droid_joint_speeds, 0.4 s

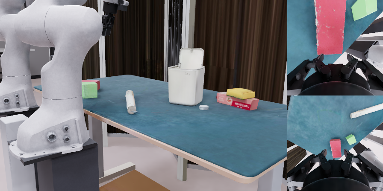R joints 32 34 19 -70 1 105 52, 476 304 313, -12 17 -98, -75 -66 -2, 65. L joints 19 5 26 -146 -9 131 46, 269 501 84, -16 -28 -94, -60 -73 32, 85. Camera -300 -1021 324, 60 77 -22, 79 -61 0

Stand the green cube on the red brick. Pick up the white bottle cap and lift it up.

[-0.18, -0.23, -0.01, -0.33, 0.07, 0.09, -0.14, 0.24, -0.04, -0.12, -0.03, -0.11, 0.02, 0.07, -0.16, 0.00]
